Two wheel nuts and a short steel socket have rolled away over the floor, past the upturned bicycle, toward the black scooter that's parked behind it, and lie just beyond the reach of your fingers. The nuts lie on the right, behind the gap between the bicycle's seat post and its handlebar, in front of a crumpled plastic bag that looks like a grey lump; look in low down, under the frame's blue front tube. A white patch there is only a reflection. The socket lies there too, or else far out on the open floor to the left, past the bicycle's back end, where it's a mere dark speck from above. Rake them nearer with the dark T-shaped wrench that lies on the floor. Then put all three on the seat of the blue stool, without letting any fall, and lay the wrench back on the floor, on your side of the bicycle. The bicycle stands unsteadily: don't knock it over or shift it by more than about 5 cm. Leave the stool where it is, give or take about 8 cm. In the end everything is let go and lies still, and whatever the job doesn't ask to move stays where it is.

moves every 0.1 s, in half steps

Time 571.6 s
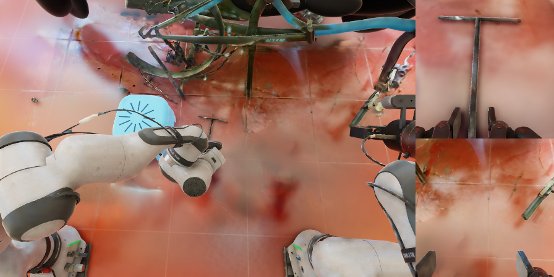C571 R611665316500588547600500499089e596615166 L496756327510582556598500483035e411619270

hold
hold
hold
hold
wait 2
L499476496
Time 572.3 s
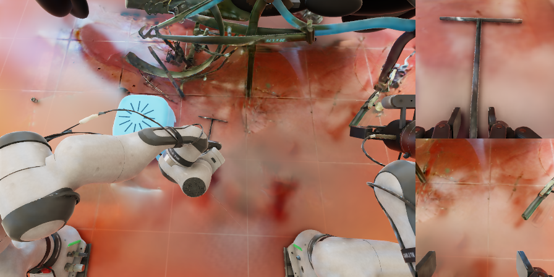C571 R611665316500588547600500499089e596615166 L496755327510582556598500483035e410618270

L498450494
L493414504498500501500
L488398516494498502500
L475392540490494503500
L468392552490492503500
